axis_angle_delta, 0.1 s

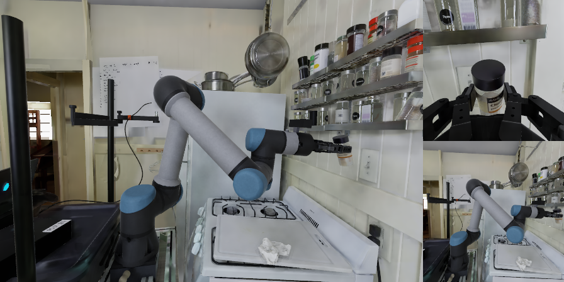R 647 -183 419, 98 -17 -6, -17 -98 -3, 38. Camera 123 -646 461, 21 98 -7, 98 -20 4

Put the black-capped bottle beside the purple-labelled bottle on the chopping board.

position: -2.2 3.9 -12.7; rotation: 0.18 0.98 0.02 8.0; gripper: 2.5
